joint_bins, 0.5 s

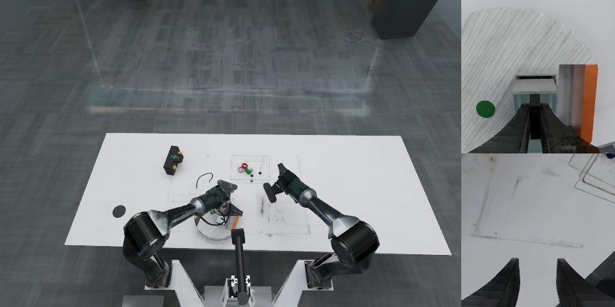R joints 32 87 -58 -30 54 -66, 316 -210 148, 40 -23 -89, 87 39 29, 30. L joints -50 94 -59 4 50 -36, 216 58 101, 12 -4 -99, -33 -94 0, 8. Camera -110 8 1059, 53 2 -85, 1 -100 -2

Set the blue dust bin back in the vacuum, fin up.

128 128 128 128 128 128 80 131 132 126 123 131 135 0
